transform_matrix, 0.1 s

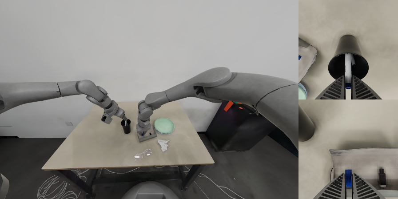R 503 75 49, 21 9 -97, 36 -93 -1, 11. L 567 220 151, 39 -22 -89, 50 86 0, 11. Base. Camera 49 24 676, 85 0 -53, 1 -100 1
right matrix: 0.910 0.360 0.207 0.503 0.349 -0.933 0.086 0.075 0.224 -0.006 -0.975 0.049; gripper: 0.011
left matrix: -0.771 0.503 0.390 0.567 0.450 0.865 -0.225 0.220 -0.450 0.002 -0.893 0.151; gripper: 0.011
base: 0.000 0.000 0.000

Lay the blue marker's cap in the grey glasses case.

right matrix: 0.909 0.361 0.207 0.503 0.350 -0.933 0.086 0.076 0.225 -0.006 -0.974 0.046; gripper: 0.000
left matrix: -0.766 0.503 0.400 0.571 0.449 0.864 -0.225 0.219 -0.459 0.007 -0.888 0.150; gripper: 0.000
base: 0.000 0.000 -0.001
